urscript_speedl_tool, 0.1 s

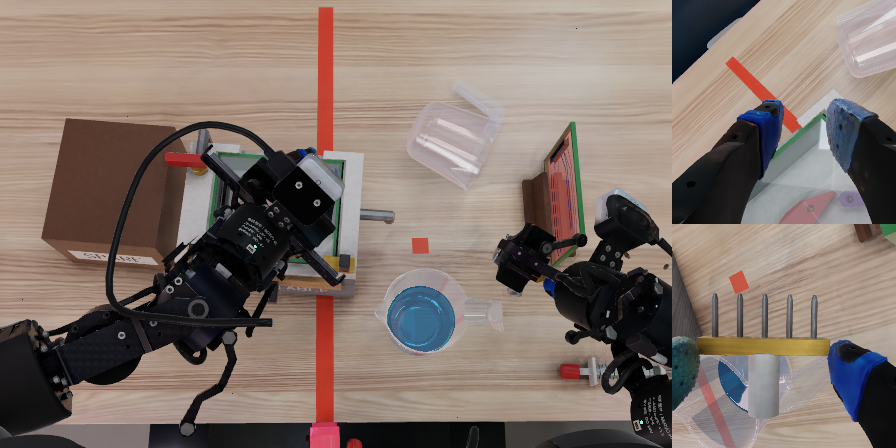R 195 767 190, -28 86 44, 82 45 -36, 62. L -15 682 268, 48 42 77, 70 33 -63, 23. Camera 896, 0 96 29, 100 0 0

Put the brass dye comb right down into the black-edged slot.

speedl(in_tool([0.035, -0.063, 0.014, 0.15, -0.02, 0.08]), a=5) # right
rq_move(117) # right
speedl(in_tool([-0.013, -0.015, 0.004, 0.12, 0.07, -0.01]), a=5) # left
rq_move(190) # left
